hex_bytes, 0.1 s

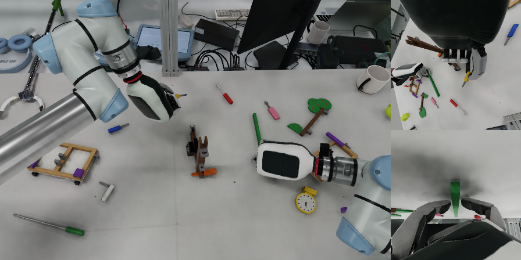R 273 796 394, -3 71 71, -100 0 -4, 20, tips 24 112 201, 29 144 204, 11 102 144, -14 105 142, -31 108 141. L -50 676 546, 52 54 66, 20 68 -71, 14, tips -28 104 208, -30 133 209, -15 98 148, 10 103 143, 26 109 141. Camera 804, 4 85 52, 100 -4 0

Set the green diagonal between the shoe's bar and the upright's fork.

8067F78068068007FCEC58008008007FD7D77EF800800800800800800800800800800800800800800800FFF800800800800800800800800800800800800800800800
